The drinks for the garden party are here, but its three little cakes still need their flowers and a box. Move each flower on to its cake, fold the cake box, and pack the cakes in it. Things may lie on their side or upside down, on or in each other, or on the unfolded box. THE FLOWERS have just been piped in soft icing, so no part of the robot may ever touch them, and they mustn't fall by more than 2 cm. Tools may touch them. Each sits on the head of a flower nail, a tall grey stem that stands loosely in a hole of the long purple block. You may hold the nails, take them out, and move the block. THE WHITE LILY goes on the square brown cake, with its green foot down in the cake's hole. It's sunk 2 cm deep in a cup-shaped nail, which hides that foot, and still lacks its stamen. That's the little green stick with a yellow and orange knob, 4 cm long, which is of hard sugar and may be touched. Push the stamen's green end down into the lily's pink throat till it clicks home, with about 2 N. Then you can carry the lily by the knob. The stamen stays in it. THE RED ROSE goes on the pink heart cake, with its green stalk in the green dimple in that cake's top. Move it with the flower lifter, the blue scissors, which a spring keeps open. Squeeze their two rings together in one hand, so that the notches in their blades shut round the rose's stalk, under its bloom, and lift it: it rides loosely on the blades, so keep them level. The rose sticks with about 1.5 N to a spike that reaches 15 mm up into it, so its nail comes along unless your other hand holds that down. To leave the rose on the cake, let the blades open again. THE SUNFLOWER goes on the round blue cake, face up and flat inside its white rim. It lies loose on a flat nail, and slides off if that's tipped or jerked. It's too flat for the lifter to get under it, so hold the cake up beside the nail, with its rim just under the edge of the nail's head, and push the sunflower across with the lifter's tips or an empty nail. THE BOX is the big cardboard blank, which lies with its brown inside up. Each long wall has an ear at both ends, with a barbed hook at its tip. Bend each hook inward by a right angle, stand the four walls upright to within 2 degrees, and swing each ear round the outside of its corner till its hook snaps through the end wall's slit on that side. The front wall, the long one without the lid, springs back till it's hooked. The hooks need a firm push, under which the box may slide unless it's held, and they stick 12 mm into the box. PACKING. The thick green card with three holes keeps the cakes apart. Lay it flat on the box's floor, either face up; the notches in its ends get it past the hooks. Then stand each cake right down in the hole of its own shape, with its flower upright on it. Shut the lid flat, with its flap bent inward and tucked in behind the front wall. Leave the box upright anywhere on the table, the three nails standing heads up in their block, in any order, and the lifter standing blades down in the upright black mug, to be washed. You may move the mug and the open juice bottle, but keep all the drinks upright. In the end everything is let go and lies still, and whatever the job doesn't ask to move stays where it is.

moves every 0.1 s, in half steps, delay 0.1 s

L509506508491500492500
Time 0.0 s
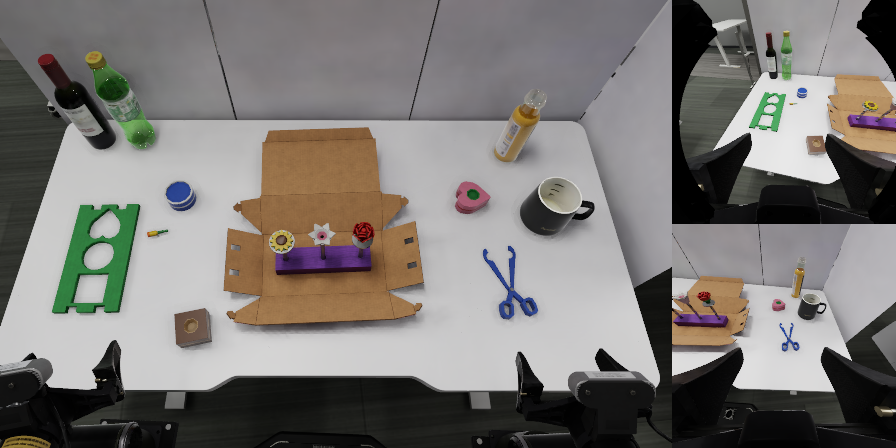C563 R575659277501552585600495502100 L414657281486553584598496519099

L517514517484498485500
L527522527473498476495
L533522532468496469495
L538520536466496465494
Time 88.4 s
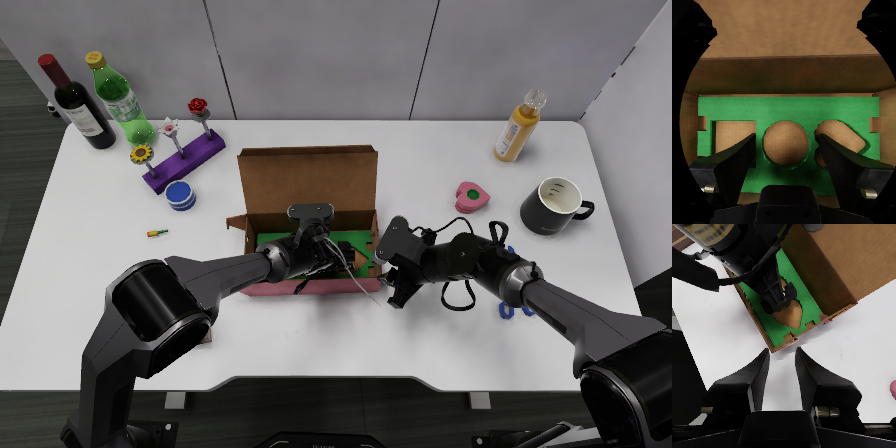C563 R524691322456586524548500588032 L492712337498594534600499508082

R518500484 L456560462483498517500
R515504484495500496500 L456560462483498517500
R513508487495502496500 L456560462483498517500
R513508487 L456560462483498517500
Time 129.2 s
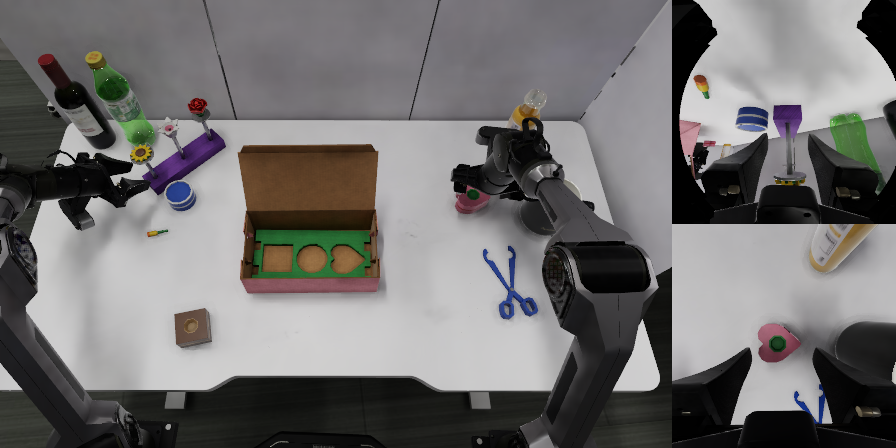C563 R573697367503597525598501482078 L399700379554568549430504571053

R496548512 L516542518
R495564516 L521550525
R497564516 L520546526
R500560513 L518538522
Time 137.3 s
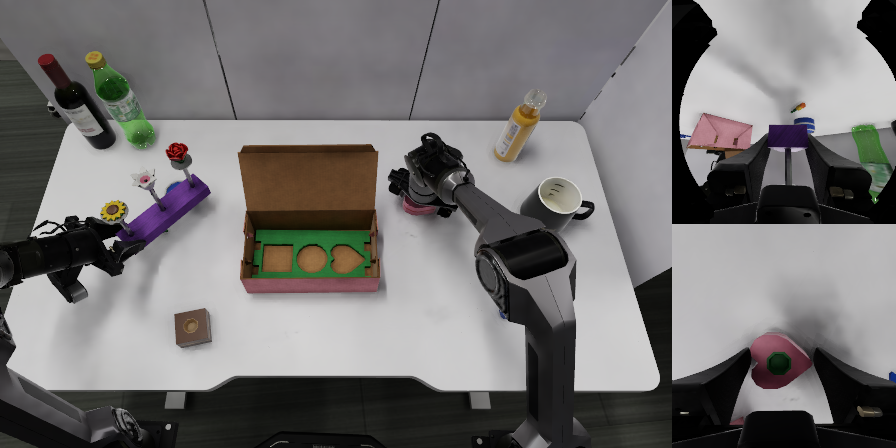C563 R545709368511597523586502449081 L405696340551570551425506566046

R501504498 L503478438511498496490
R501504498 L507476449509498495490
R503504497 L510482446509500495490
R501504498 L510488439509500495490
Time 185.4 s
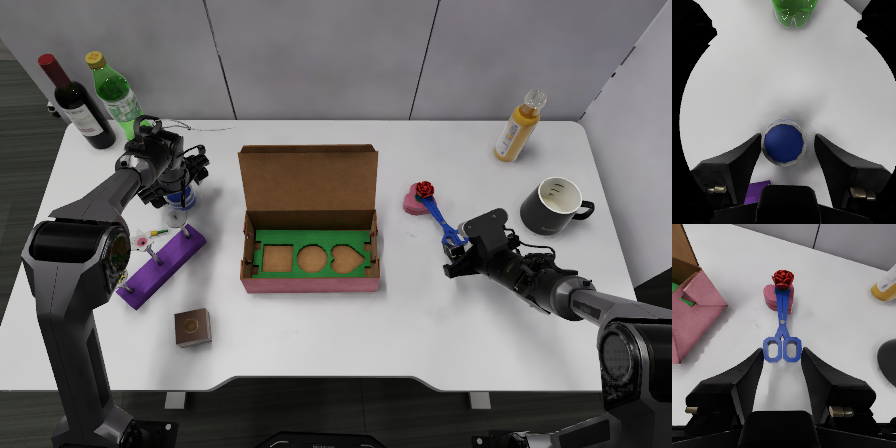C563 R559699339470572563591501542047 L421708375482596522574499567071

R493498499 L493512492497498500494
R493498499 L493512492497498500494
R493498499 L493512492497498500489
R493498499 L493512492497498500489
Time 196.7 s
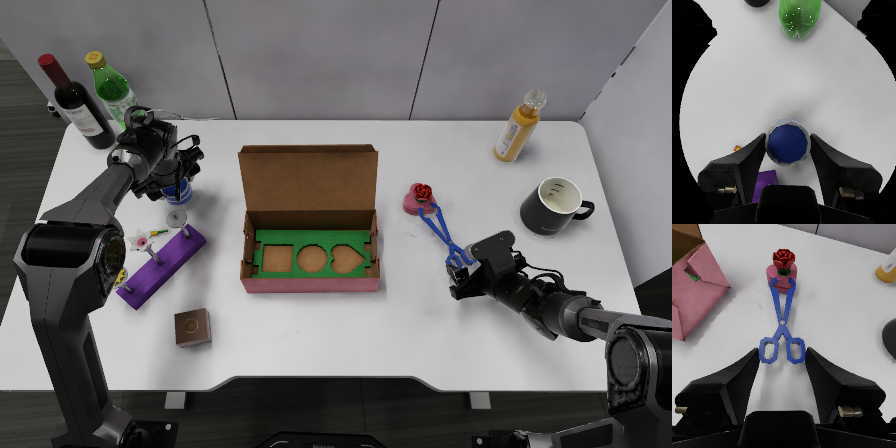C563 R562702330470572562591501542058 L420701374481596520573501568058

R503492500
R503492500
R503492500
R503492500
R503492500
R503492500
R503494500
R501496498
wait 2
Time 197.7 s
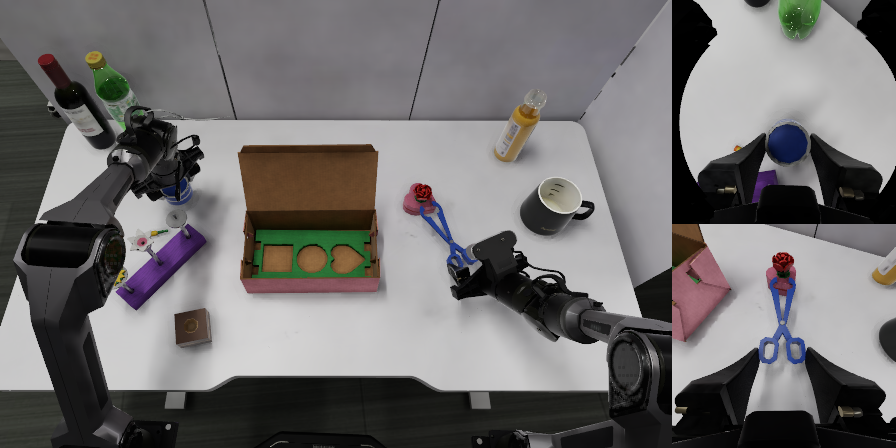C563 R562702330470572563591501542058 L420701374481596520573501568058

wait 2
R504482488 L485494490500494500500
R509466479 L471488482500488500500
R488454470503494497500 L451480468500480500500
R468454464505488491500 L436480459497474500500
R458458463506488489500 L435482456497474500500
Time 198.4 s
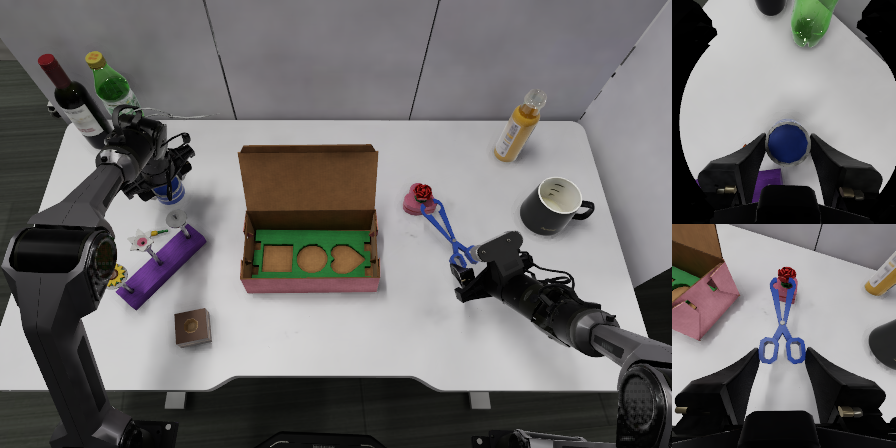C563 R560694326468569565589498546058 L414697372480596520568499573058

R446464465509486489500 L437486444497472500500
R442470466509484489500 L440490434497470500500
R439474467512482489500 L442492428497468500500
R452478474509486492500 L448496425497468500500
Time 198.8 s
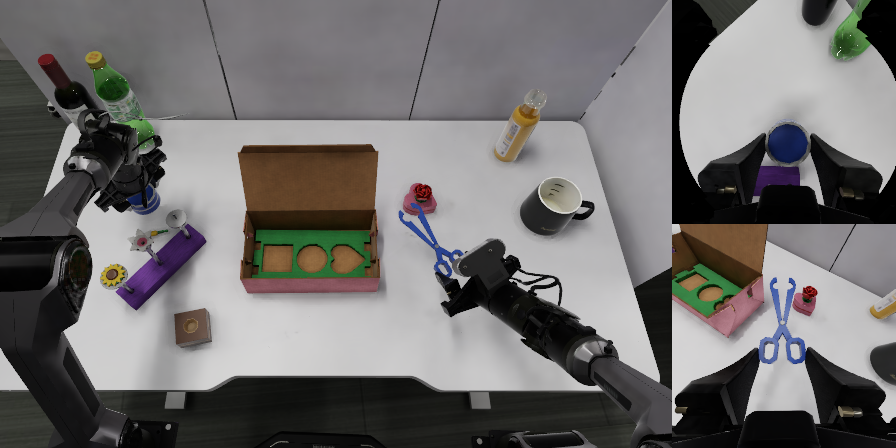C563 R550687321464567565582489557058 L404694362478596515555500583058

R462484480508490493500 L453498421499468502500
R471488485504494495500 L457502419499470502500
R470488483504492495500 L460506419500470503500
R464486481504490495500 L464508417499470502500
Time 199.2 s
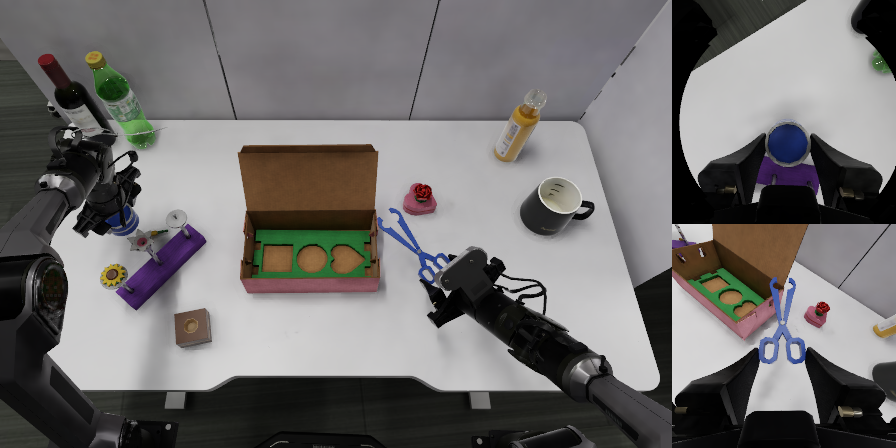C563 R543684318461564566577484562058 L397692349475596510540501592058

R461484479505488494500 L465510416499472502500
R453480475507484495495 L466508414500472500500
R447476470505482497495 L468508412502472501500
R447476470505482497500 L471508421500474503500
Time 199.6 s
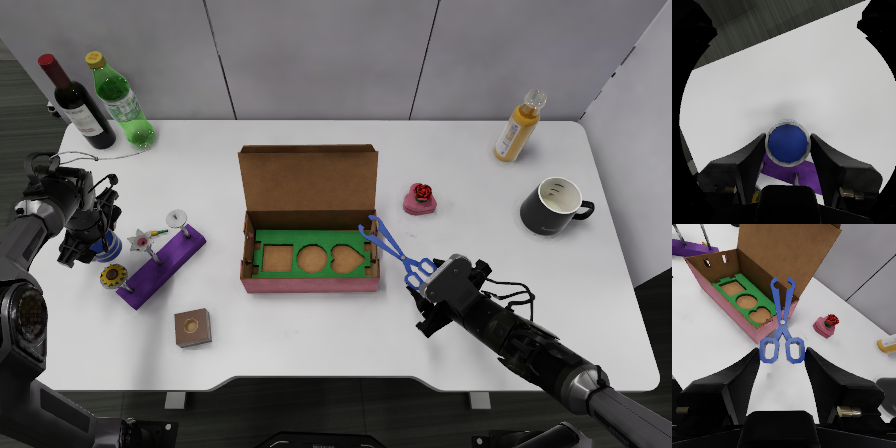C563 R536681313455562564569479569055 L392692336474596506525500597058

R452476474504484498500 L474510430499476502500
R456476478504486498500 L476510437499478502500
R445472476504484498500 L484510459499486502500
R434468473505480497500 L490508477499492502500
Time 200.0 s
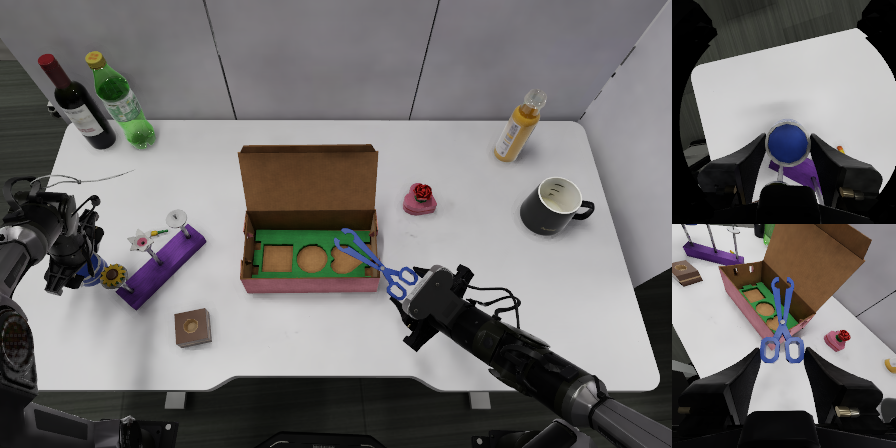C563 R528678309449561561561476576055 L388692326473596503513500599058

R447474480504486498500 L495508491
R453484488500490497500 L497508495
R453494491497492495500 L498508493
R441502496493490492500 L498508493
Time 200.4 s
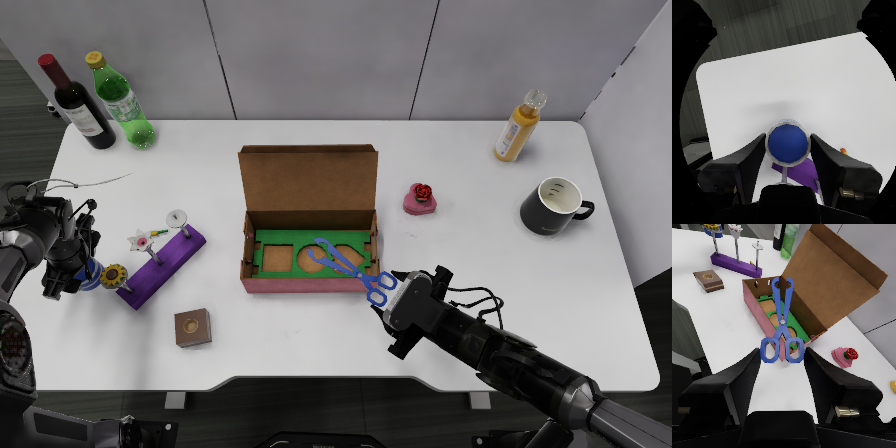C563 R519674306444560557553473581055 L388692325473596503512500599058

R433510503490490490500 L498508493
R431512506489492491495 L498510493
R434512506488492493495 L498510493
R434514506486492492500 L498508496
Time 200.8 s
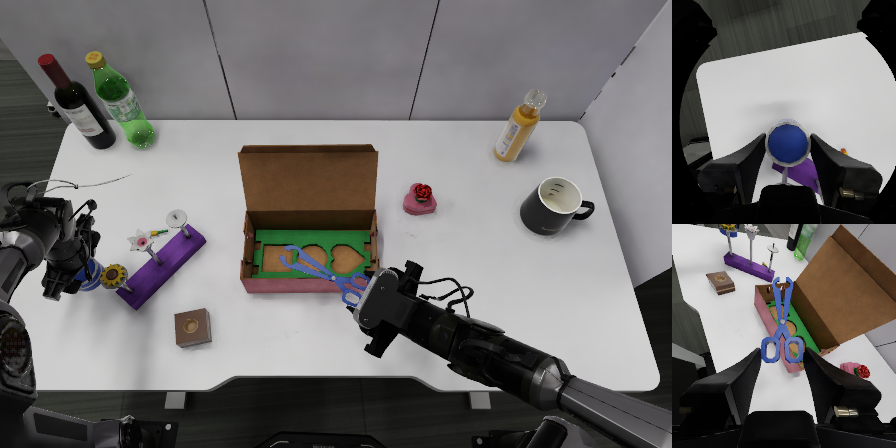C563 R508675307443565551545473585052 L388692325473596503512500599058

R432514505486492492500 L498506496
R424516506485490490500 L498506496
R416516502483488492500 L498506496
R437514498487490494500 L498506496
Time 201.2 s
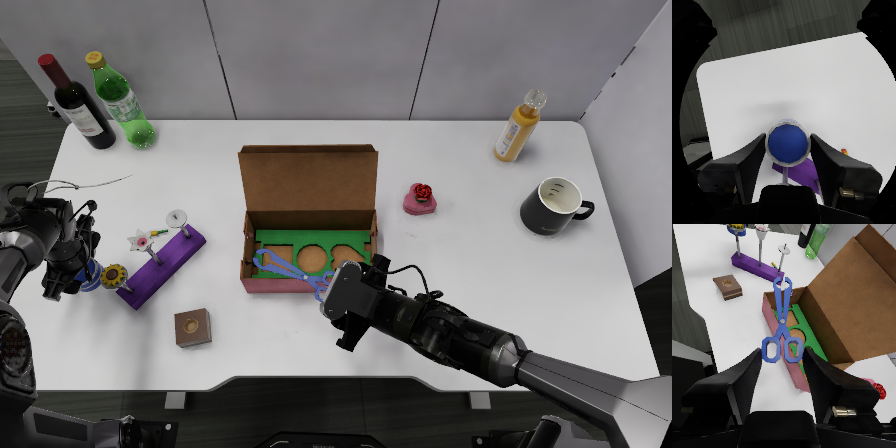C563 R497676309443570544540477589051 L388692325473596503512500599058

R448514497488492496500 L498506496
R453512495488494496500 L498506496
R433514497487490497500 L498504499
R418514496484488497500
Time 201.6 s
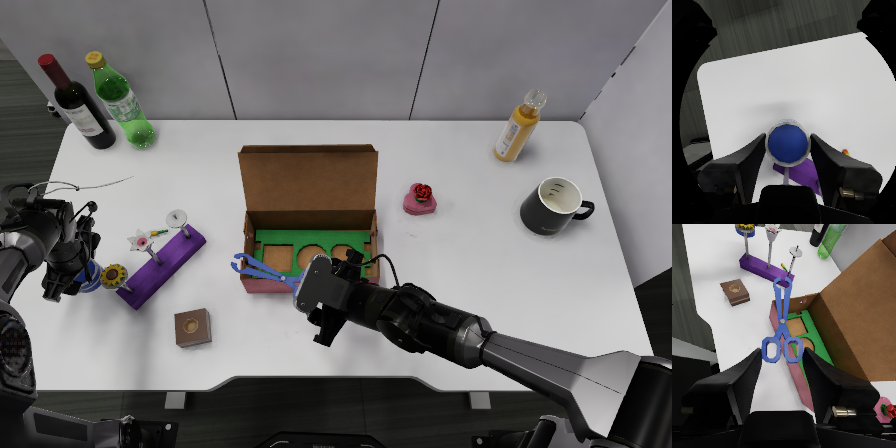C563 R489677309443573538535480591051 L388693325473596503512501599058

R431514496486490499500
R439514492487492500500
R444512493487490500500
R431512493486488502500
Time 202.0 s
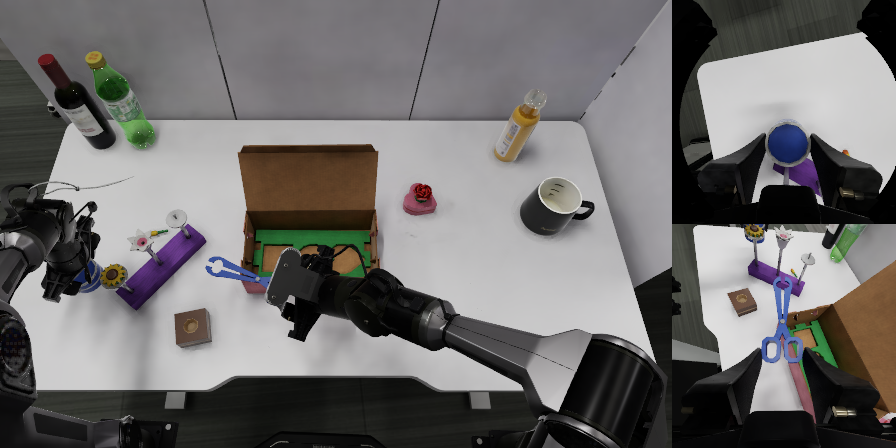C563 R479679311441574532530484594051 L388693325473596503512501599058

R421512493485486503500
R417514492485486506500
R423514490485486506500
R433512490487488507500
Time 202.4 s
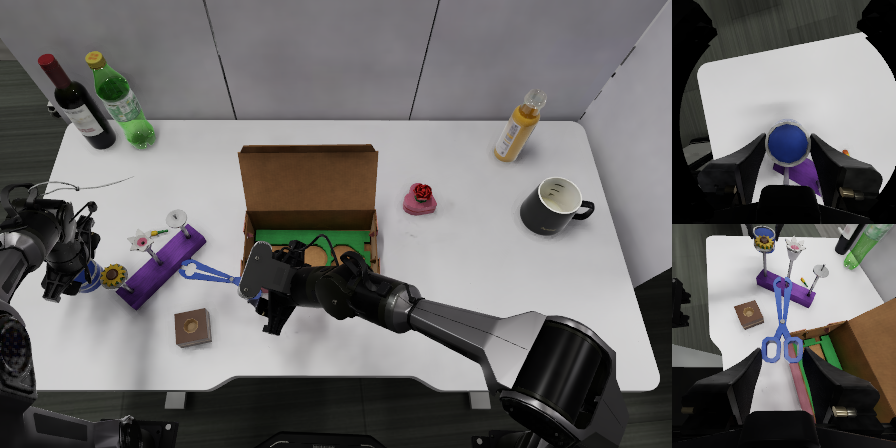C563 R467681312437574524525490596051 L388693325473596503512501599058

R443508488488488506500
R452508487489490504500
R464506487490492502500
R470506486490494502500
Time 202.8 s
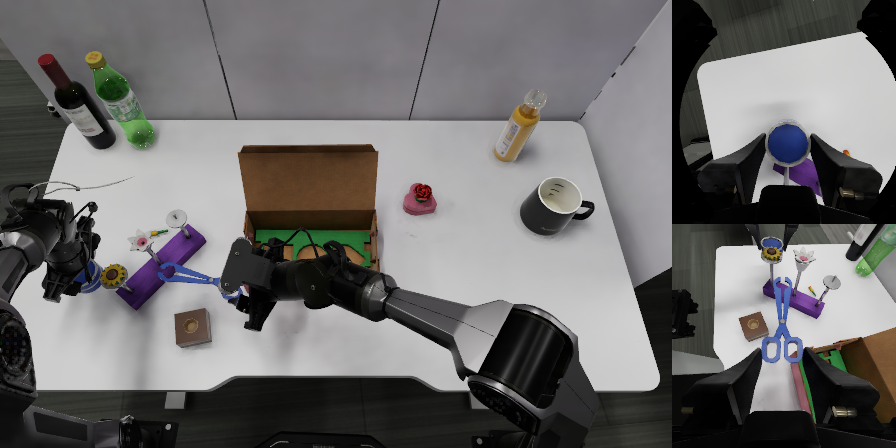C563 R460682313434573519521494598051 L388693325473596502512501599058

R473504486492494501500
R471504485493494502500
R471504485492494504500
R473506486492494504500
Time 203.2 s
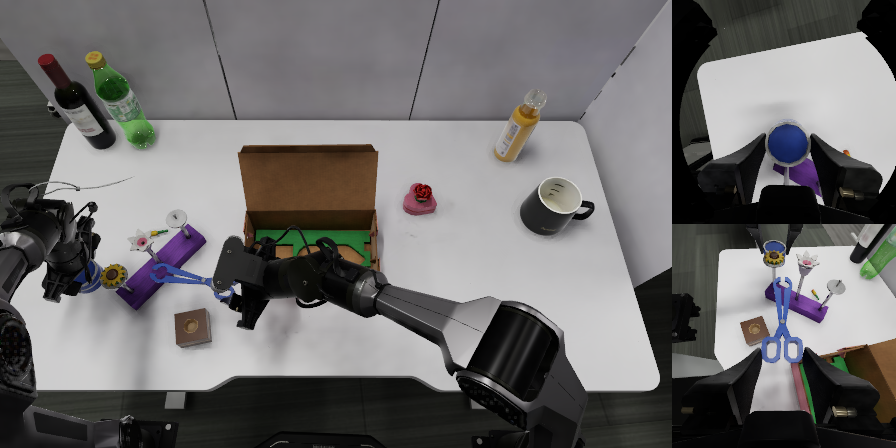C563 R457682313433572517519495598051 L388693325473596502512501599058

R473504486490492502500
R477502487492494501500
R486502486494496501500
R490504487494498501500
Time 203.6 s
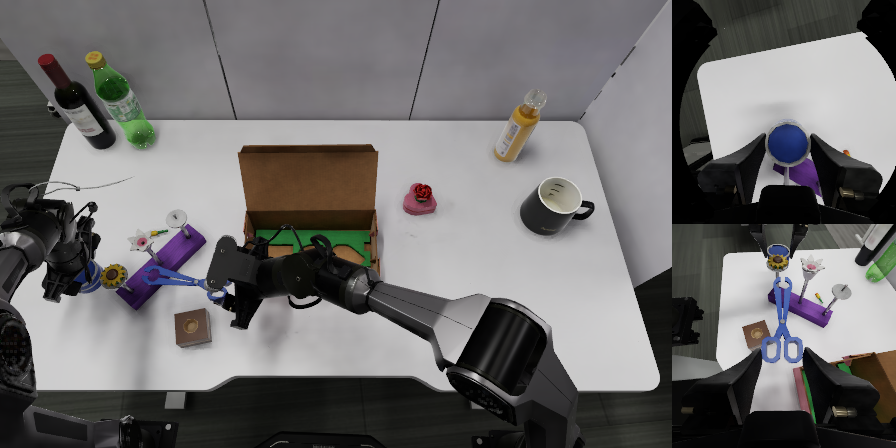C563 R455683313432572514518497598051 L388693325473596502512501599058

R492504488494498501500
R492504488494498501500
R492504488494498501500
R492504488494498501500
R492504488
R492502488
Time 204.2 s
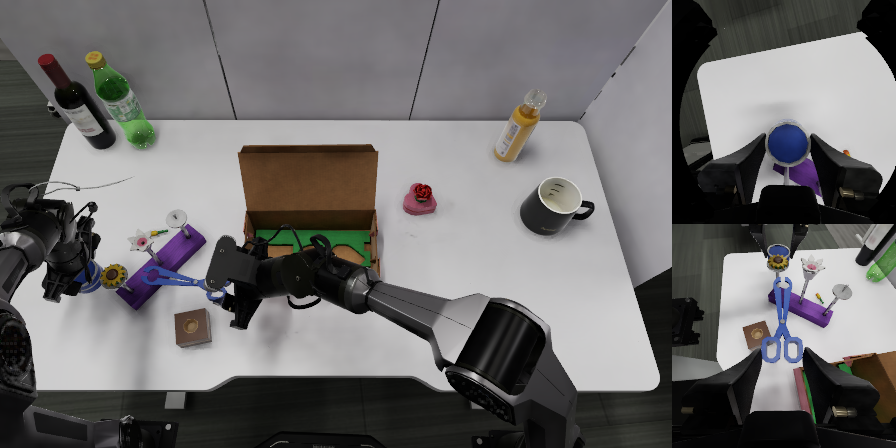C563 R455683313432572514518498598051 L388693325473596502512501599058

R493500489
R493500489
R493500489
R493500489
R493500489
R495500491
R495500491
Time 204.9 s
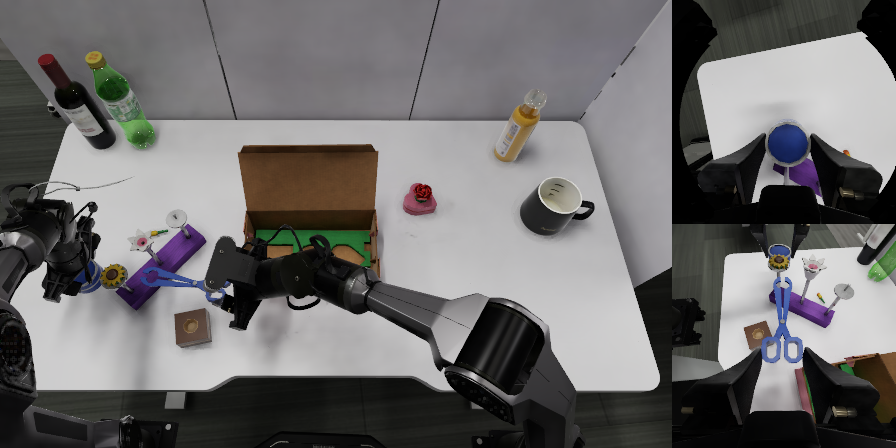C563 R454683312432572513517499598051 L388693325473596502512501599058

R495500493
R495500493
R497500495
R498500496
R498502496
R498502496
R498500496
R498500496
R498502496
R491502495 L507496498
R484502495 L515490494
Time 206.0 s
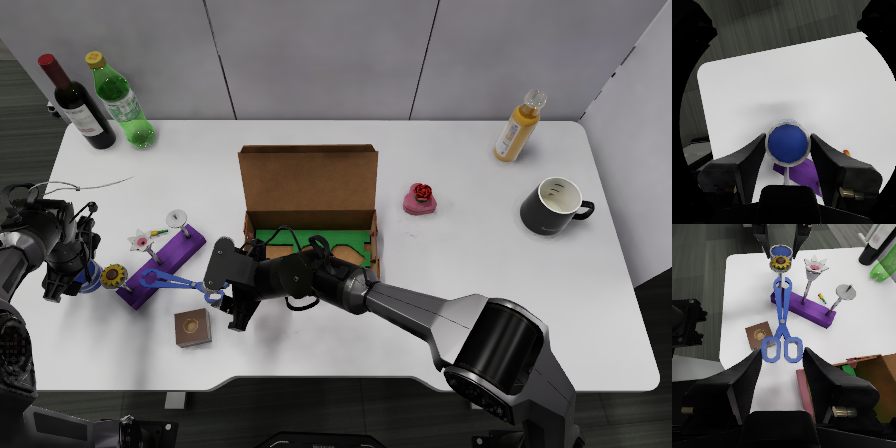C563 R454683312431572513517499599051 L388693325473596502512501599058

R485502496 L514490496
R488504496 L518490494
R488504496 L521492493
R487504497 L522492492
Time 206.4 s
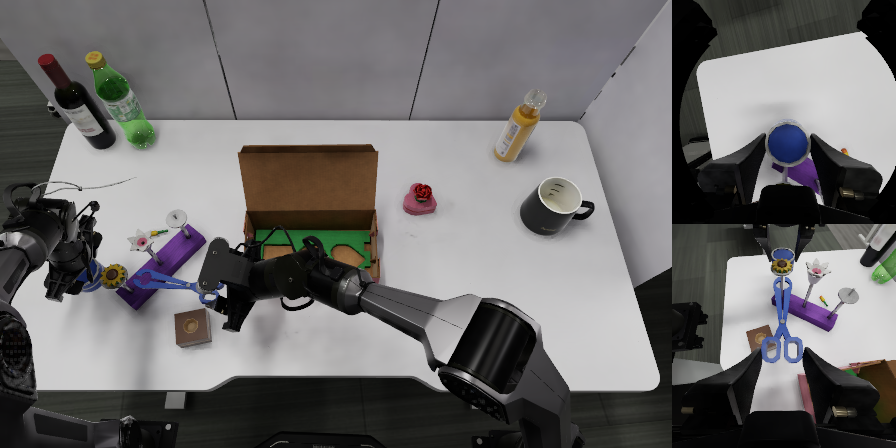C563 R451683312431571512517499599051 L389692325473596503511500599058

R485504496 L524494489
R485504496 L524496486
R487504497 L523498485
R490504497 L517498485
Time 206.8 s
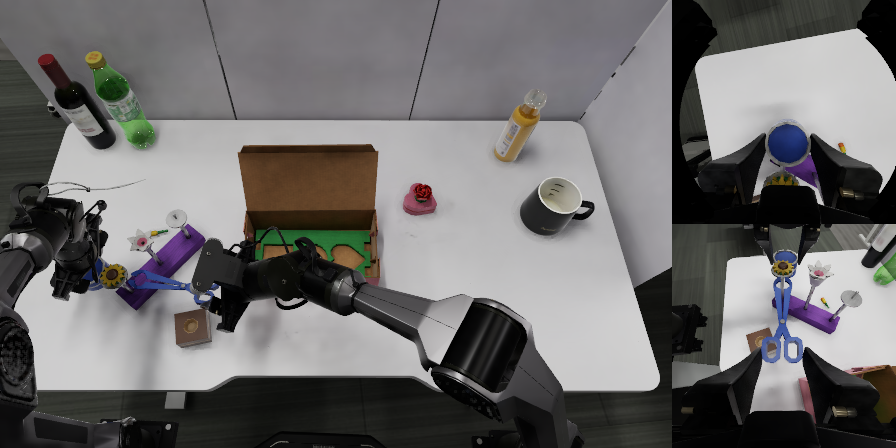C563 R449684311431571512517499599051 L392692325473596504511499599058

R495504496 L510498488
R500502497 L507498488
L507498488
L507498488
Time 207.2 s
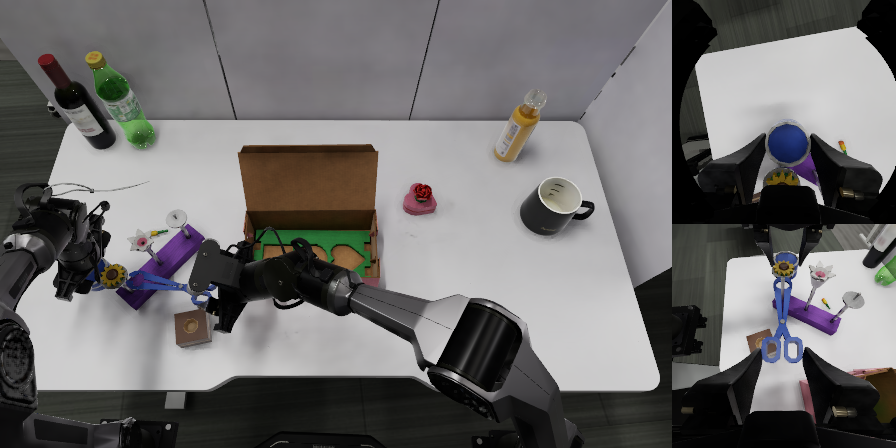C563 R449684311431572512517500599051 L393692325473596504511499599058

L507498488
L507498488
L507498488
L505500491
L502500494
hold
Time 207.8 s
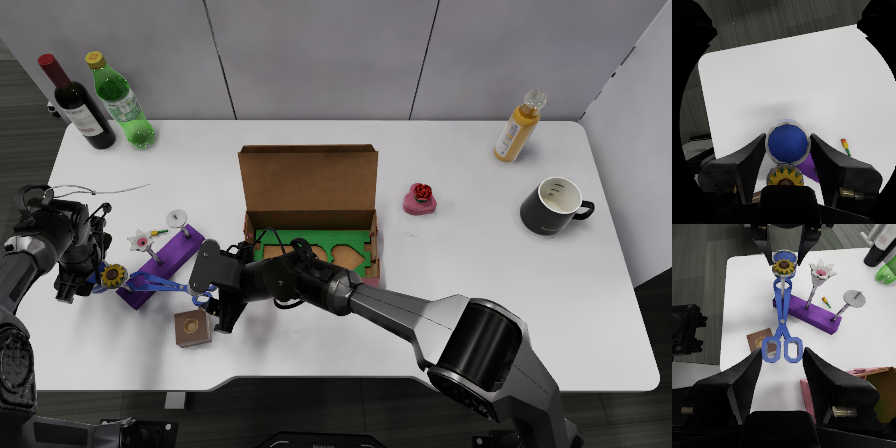C563 R449684311432572512517500599051 L393691324473596503512500599058

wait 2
R493498502
R486494504 L503500497
R482496503
R482500503 L503498497
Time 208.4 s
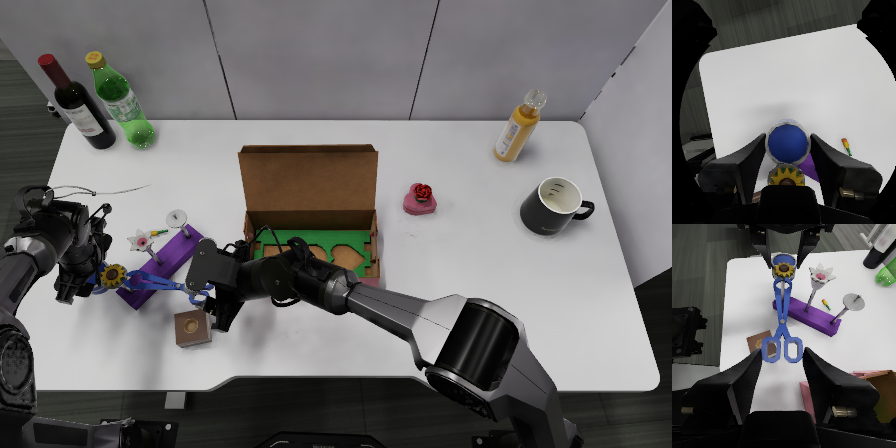C563 R447683312431572512517499599051 L394691323473596503512500599058

R483504502
R485504503
R485504503
R486504502
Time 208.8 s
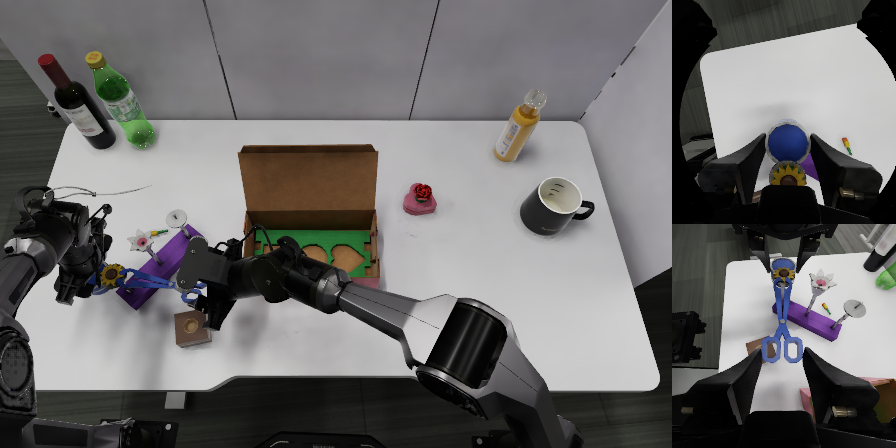C563 R444683312431572512517499599051 L394691323473596503512500599058

R492504501
R496504499
R500504500
R500504500
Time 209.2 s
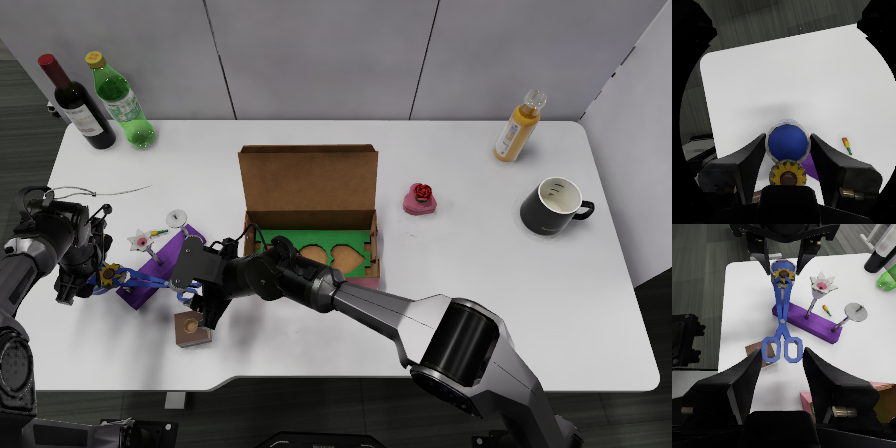C563 R443683312431572512517499599051 L394691323473596503512500599058

R500506500
R500504500
R500504500
R500504500
R500504500
R501504498
R501506498
R503506500
R503504500
R501504498
R503504500
R503506500
R503506500
R503504500
R503506500
R503506500
R503504500
R503506500
R503506500
R503504500
R503506500
R503504500
R503504500
R496504502
R489504501
R489504501
R489504501
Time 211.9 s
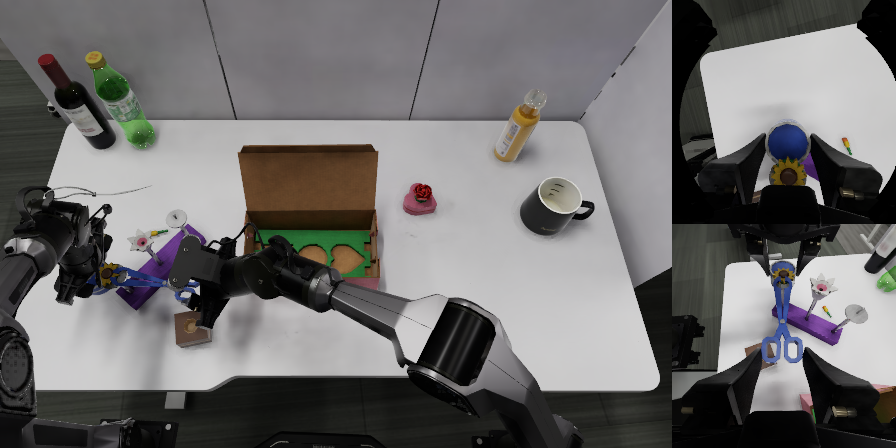C563 R441683313431572512517499599051 L394691323473596503512500599058

R488504503
R489504501
R494504501
R498504499
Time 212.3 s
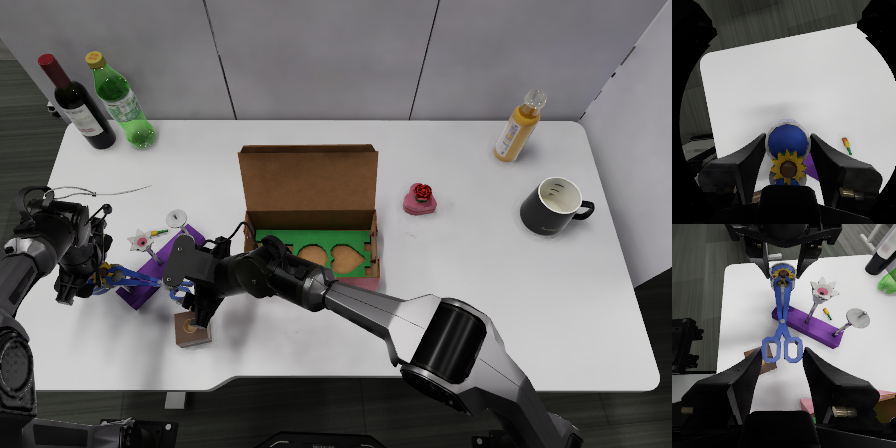C563 R439683313431572512517499599051 L394691323473596503512500599058

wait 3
R500504500
hold
hold
R494502501
R489502501
R485502503
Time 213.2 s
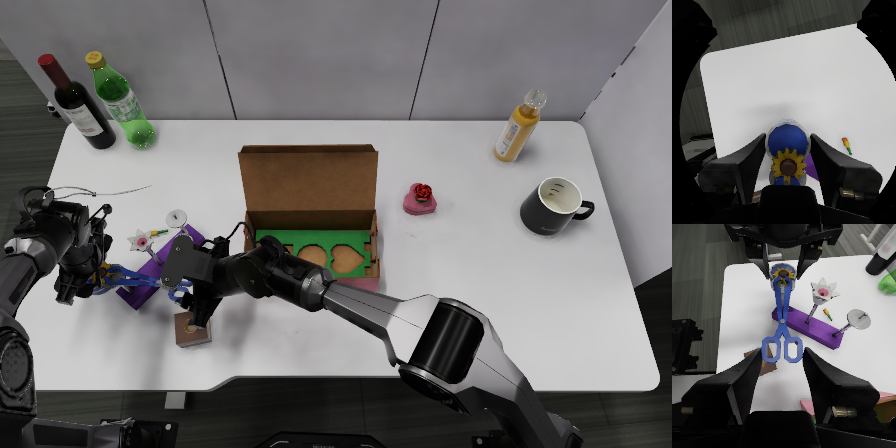C563 R438683313432572512517499599051 L394691323473596503512500599058

R483502502
R489500501
R489500501
R488500503
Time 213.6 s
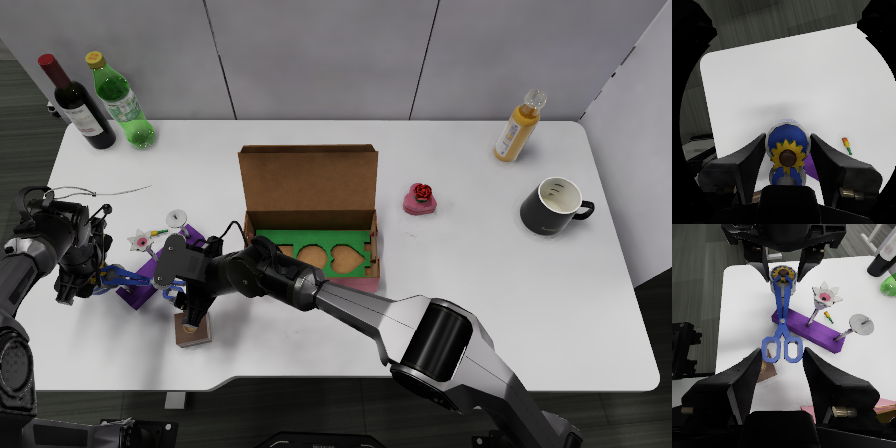C563 R436684314432572512517499599051 L394691323473596503512500599058

R490500502
R489500501
R488500503
R490502502
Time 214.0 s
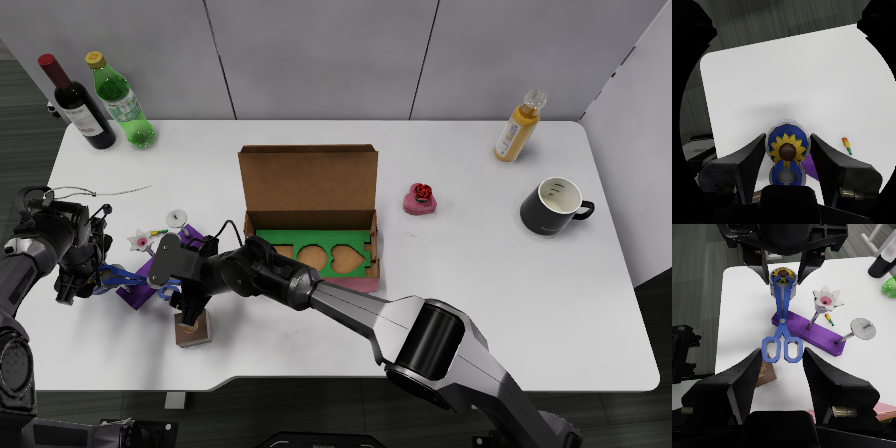C563 R434684314432572512517499599051 L394691323473596503512500599058

R496502502
hold
hold
hold
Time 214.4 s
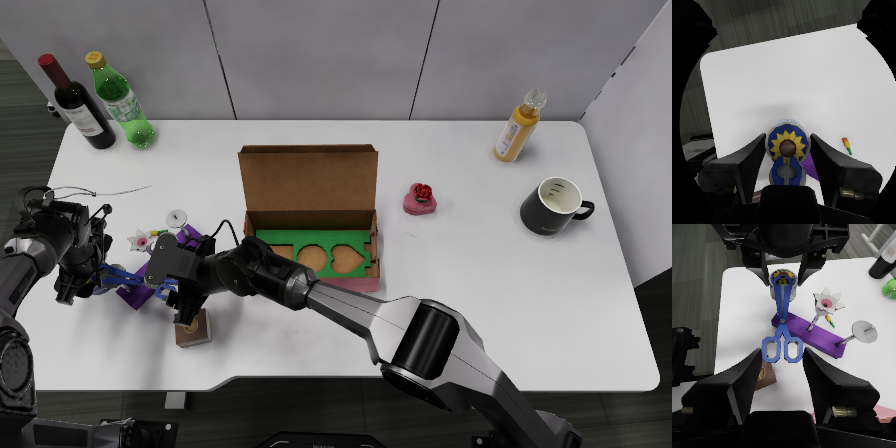C563 R433684314432572512517499599051 L394691323473596503512500599058

hold
R496500502 L494500501
R492500501 L489500501
R492500501 L485500503
R496498499 L481500505
L482500506
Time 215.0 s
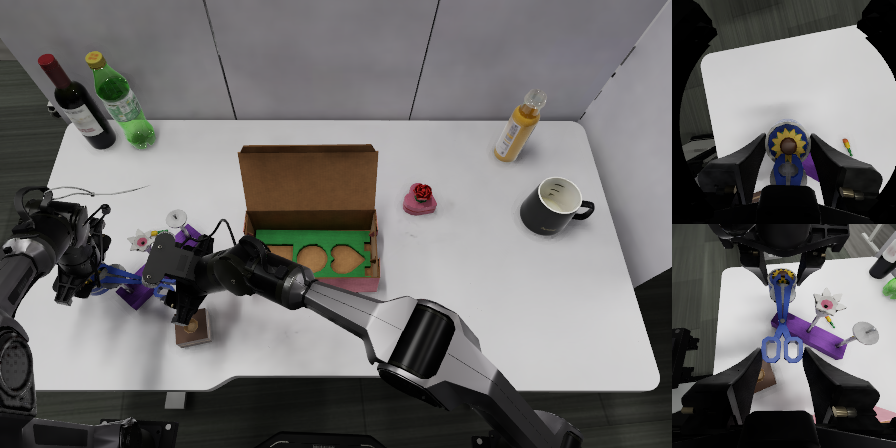C563 R432684314432573512517500599051 L393691323472596503511501599058

L487500507
R497496500 L491500508
R497496500 L494500511
R497496500 L494500511
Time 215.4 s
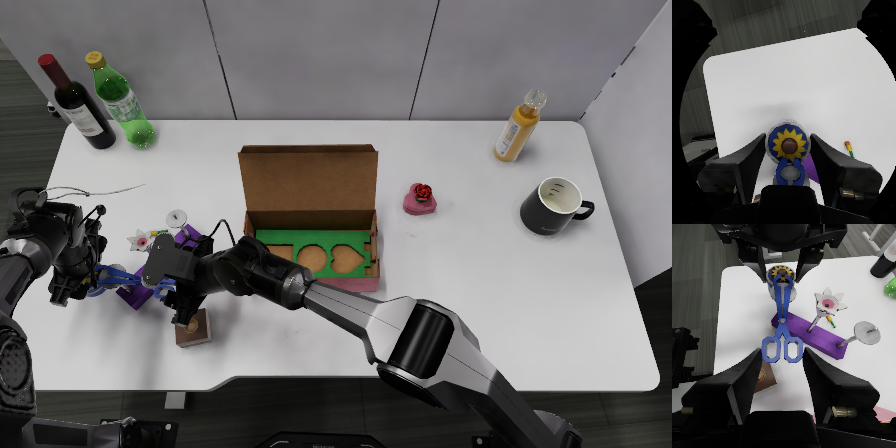C563 R432684314432573512517500599051 L392691322472596502512501599058

R500496500 L494500511
R500496500 L494500511
L494500511
L494500511
L497500507
L499502504
hold
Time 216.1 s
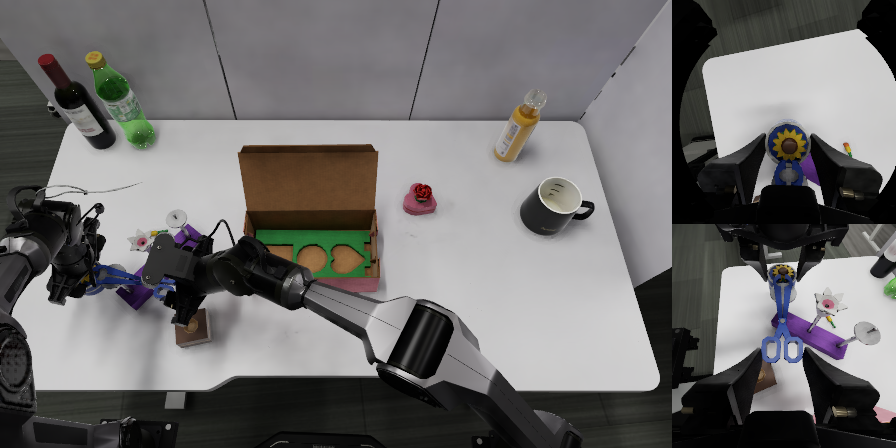C563 R432684314432573512517500599051 L391691323472596502512501599058

hold
R520492498 L486500504
R542488493 L474500507
R563482492 L456490511500504500500
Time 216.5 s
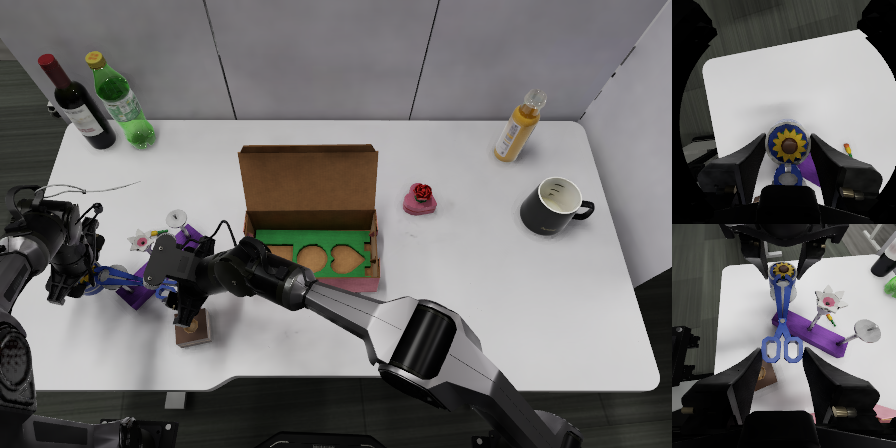C563 R435685313433574511516500599051 L389691323472596502511501599058

R573472492 L449480513500508500500
R570470499 L452476512500510500500
R573470505 L475456508500516500500
R579472504503502503500 L497438503498522499500
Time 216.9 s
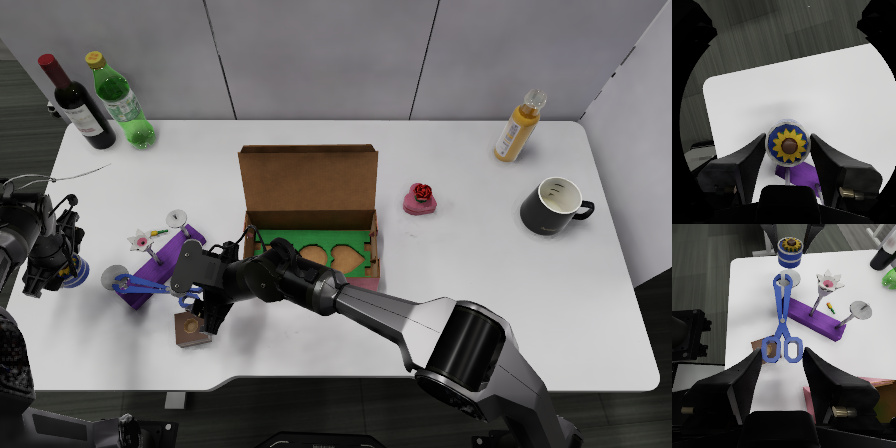C563 R447681310433574510515500599051 L381687326472596505517500599058

R577474503 L511430499498524499500
R579478510503504497500 L526428500501526498500
R581480517502504491500 L538434500500528500500
R588484522503506487500 L550438502500530500500
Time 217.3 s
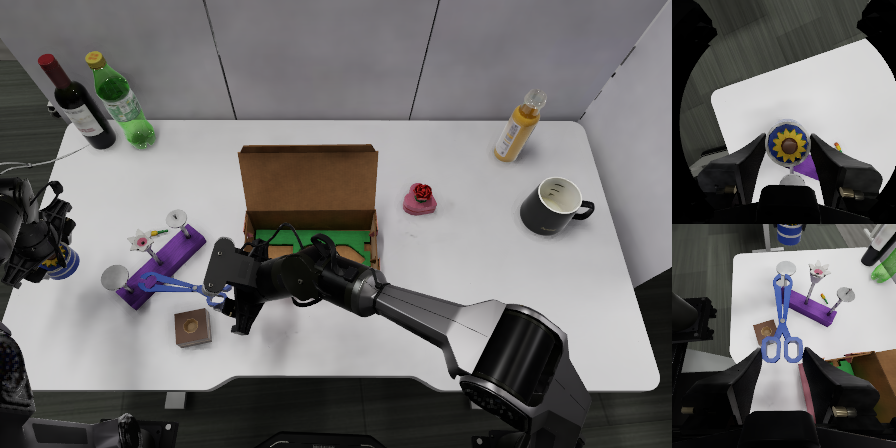C563 R459677310434574512516499599051 L384677326474596507530501595058

R566490517502502488500 L542454503500522500500
R570496515501502486500 L549466503503522500500
R577498516501504483500 L557474505503524500500
R590496519501504480500 L571474508503528500500
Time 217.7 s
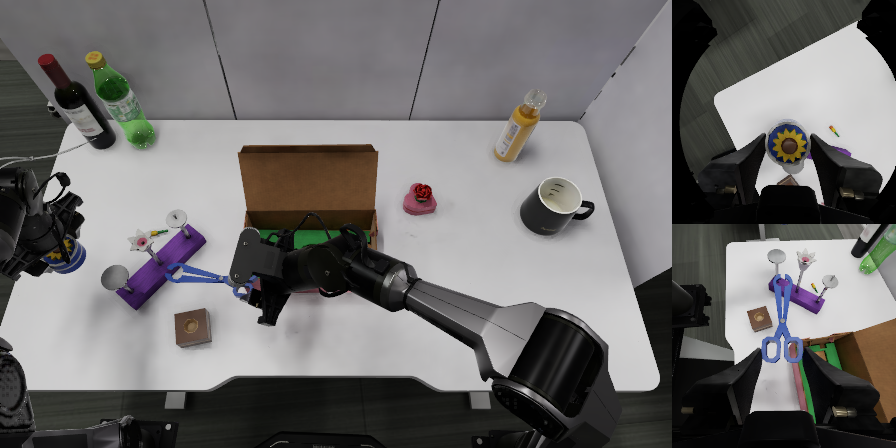C563 R470674312439578514517495598051 L391672327475596510542501591058

R573496518500504484500 L556482504500520500500
R573496518500504484500 L559486504500520500500
R579498517501504483500 L564488503501520498500
R591496517501504480500 L573488505503524500500
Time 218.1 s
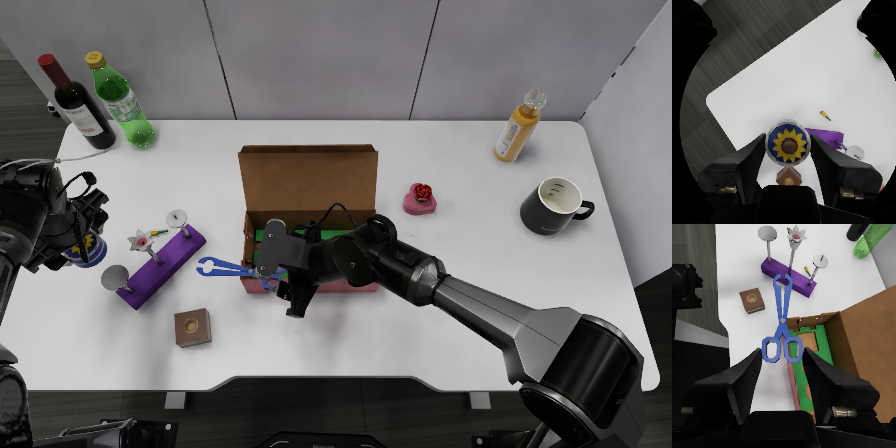C563 R482673315446583516518492598051 L401670328477596512553502585058

R574498516501504483500 L556490504503518500500
R576498514501504483500 L557492502503516500500
R580498515499504482500 L561494500502516501500
R593496518499504479500 L571494501502520501500
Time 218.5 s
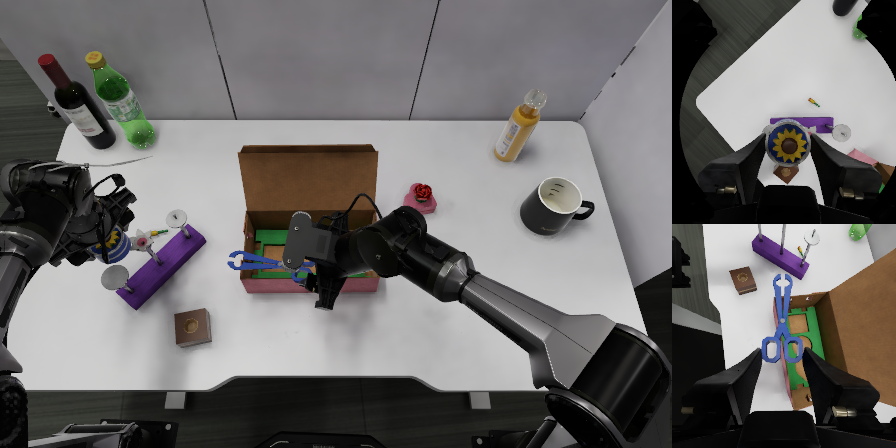C563 R493671317454587518518489598051 L411670330479596516563501578058

R574498513500504484500 L554494500502516501500
R576498514501502483500 L553494501502516501500
R581498514502502481500 L556494504502518501500
R591496517502502478500 L567494505502520501500
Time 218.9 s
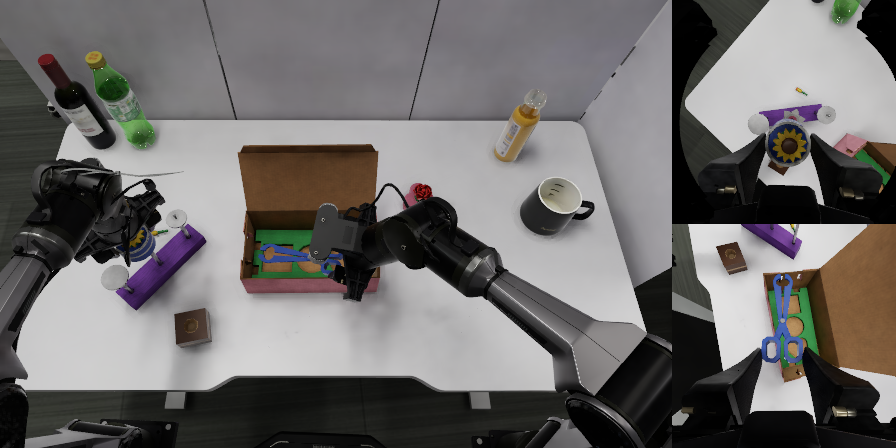C563 R505669320462590520519487597051 L421669330481596519571500571058

R574498513501502483500 L552494506502516501500
R575498512499502482500 L552498506500516500500
R582496512499502482500 L559498506499518502500
R593494515499502479500 L569498507500520503500
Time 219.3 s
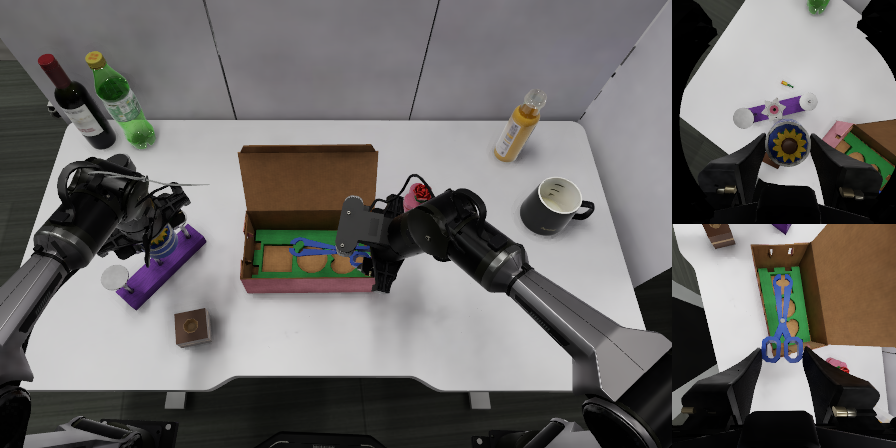C563 R516668322470593522520484597051 L431669331483596521578500563058

R575496512501500483500 L555498505500516503500
R575494512501500483500 L552498506502516501500
R581490514502502481500 L556498507502518501500
R593488515501502480500 L568498508500520500500
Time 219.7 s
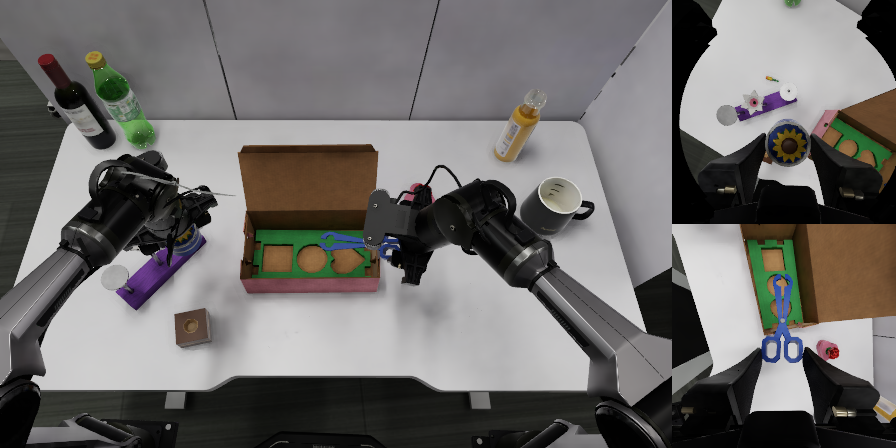C563 R528666325478595523519481596051 L440669332486596522584500554058

R575490512501502483500 L555498505499516502500
R574488513501502483500 L555498505500516503500
R578484514502502481500 L559498504500520503500
R590482519501502480500 L569498504502522501500
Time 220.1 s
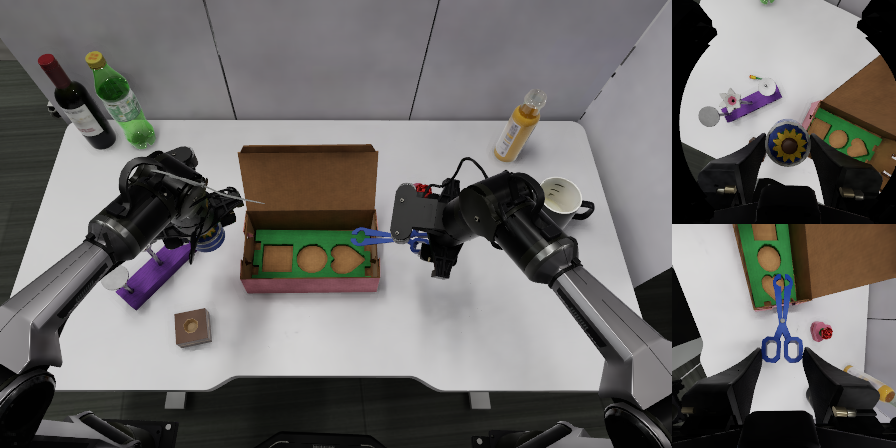C563 R540665327487596525518478596051 L450669333488596524589500546058

R574484513501502483500 L553498504502518501500
R574484513501502483500 L555498505502518501500
R581482514501502483500 L559496506502520501500
R591480517502502481500 L569496507502524501500
